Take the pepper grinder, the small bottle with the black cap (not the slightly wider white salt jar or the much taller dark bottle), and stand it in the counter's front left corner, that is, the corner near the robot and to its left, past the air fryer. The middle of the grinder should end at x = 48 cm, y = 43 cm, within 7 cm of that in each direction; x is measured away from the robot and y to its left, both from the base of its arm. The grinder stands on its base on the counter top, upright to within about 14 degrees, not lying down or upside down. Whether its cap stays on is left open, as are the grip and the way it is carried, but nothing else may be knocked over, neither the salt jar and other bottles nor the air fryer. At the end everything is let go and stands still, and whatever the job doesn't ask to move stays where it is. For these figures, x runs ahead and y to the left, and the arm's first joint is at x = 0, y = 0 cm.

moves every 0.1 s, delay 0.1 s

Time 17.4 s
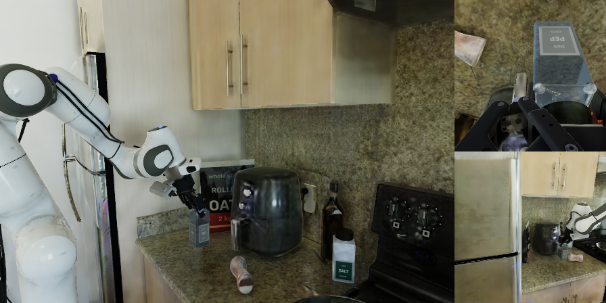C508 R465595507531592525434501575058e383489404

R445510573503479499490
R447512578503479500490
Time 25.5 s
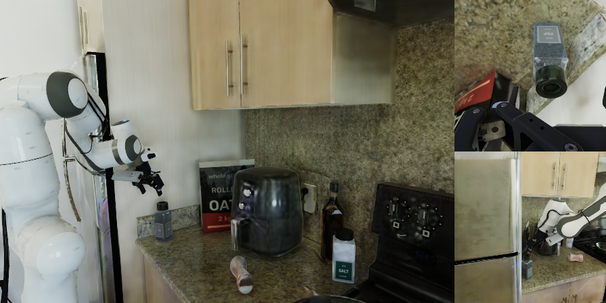C508 R416589551520591537411501545089e391490417

hold
hold
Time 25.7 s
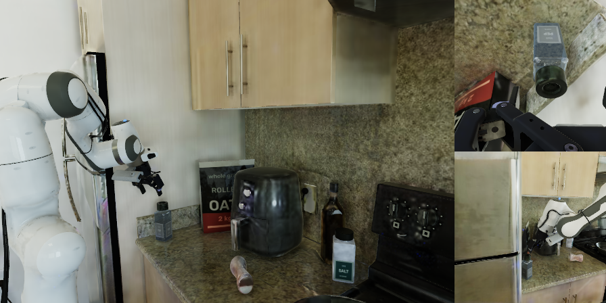C508 R416589551520591537411501545089e391490417

hold
hold
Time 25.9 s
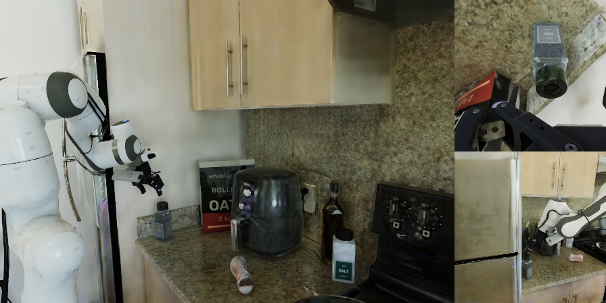C508 R416589551520591537411501545089e391490417

done
